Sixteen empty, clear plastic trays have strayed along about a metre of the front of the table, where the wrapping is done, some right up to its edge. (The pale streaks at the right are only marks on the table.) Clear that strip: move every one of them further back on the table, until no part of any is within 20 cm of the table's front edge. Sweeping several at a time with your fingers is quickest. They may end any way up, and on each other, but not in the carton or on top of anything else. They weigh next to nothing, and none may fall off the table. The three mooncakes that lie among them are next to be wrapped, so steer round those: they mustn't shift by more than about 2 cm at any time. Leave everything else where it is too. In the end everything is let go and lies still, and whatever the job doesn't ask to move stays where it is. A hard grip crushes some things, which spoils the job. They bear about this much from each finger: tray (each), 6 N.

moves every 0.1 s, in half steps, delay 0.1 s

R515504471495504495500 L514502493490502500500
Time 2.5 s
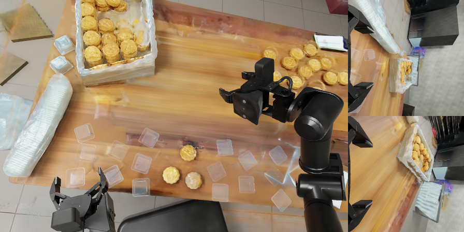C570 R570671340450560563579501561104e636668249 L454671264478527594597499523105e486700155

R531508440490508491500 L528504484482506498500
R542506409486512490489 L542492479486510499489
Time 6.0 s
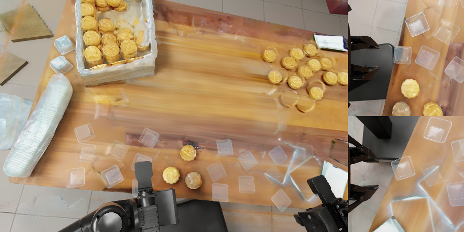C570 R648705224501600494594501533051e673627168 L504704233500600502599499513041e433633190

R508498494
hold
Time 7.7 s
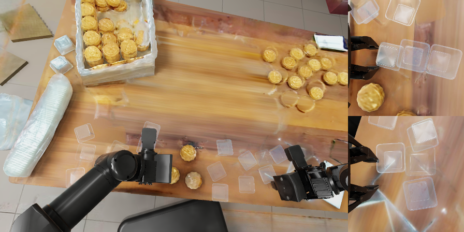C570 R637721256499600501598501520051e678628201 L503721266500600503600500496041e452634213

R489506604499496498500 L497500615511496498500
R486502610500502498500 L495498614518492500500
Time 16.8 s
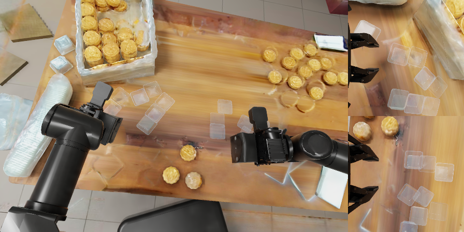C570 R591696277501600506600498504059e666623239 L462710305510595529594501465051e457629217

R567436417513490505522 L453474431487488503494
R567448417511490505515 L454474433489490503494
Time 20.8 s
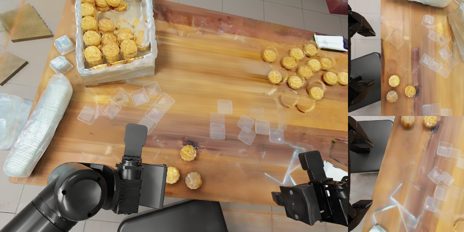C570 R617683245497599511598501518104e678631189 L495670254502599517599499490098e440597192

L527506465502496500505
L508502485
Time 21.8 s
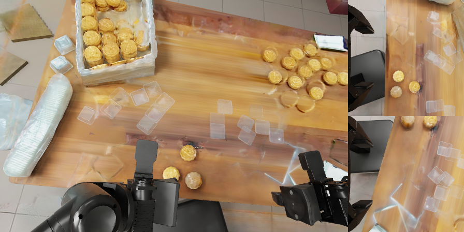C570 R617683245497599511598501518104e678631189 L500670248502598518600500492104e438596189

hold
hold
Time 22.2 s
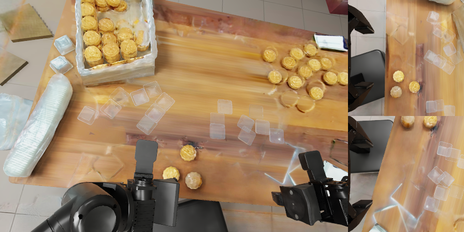C570 R617683245497599511598501518104e678631189 L500670248502598518600500492104e438596189

hold
hold
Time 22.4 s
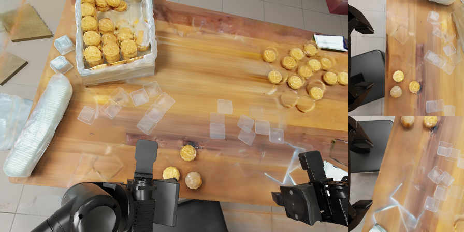C570 R617683245497599511598501518104e678631189 L500670248502598518600500492104e438596189

done
